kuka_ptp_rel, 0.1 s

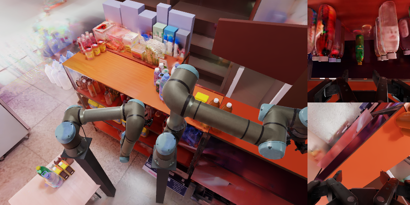R joints -22 -90 90 -106 -71 -39, 3 -901 754, 23 -36 -91, 93 37 9, 88. L joints 8 -7 113 -264 -40 -17, 410 -149 246, 85 -47 -25, 49 87 0, 60. Camera -480 -291 1541, 63 8 -77, 12 -99 0

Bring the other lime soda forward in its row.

L: PTP_REL {A1 0.22, A2 0.07, A3 -0.15, A4 -0.03, A5 -0.19, A6 0.13}
L: GRIP(59.6)
